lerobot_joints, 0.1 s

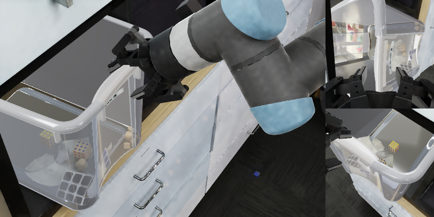R joints -196 -80 103 -155 -75 75, 698 10 296, 70 7 -71, -71 -6 -70, 51. Camera 326 479 855, 37 -58 -73, -84 -54 0
{"j1.pos": -195.5, "j2.pos": -80.1, "j3.pos": 103.0, "j4.pos": -155.5, "j5.pos": -75.4, "j6.pos": 75.2, "grip.pos": 60}

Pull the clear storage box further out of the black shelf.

{"j1.pos": -195.4, "j2.pos": -79.3, "j3.pos": 102.5, "j4.pos": -156.1, "j5.pos": -75.5, "j6.pos": 75.3, "grip.pos": 60}
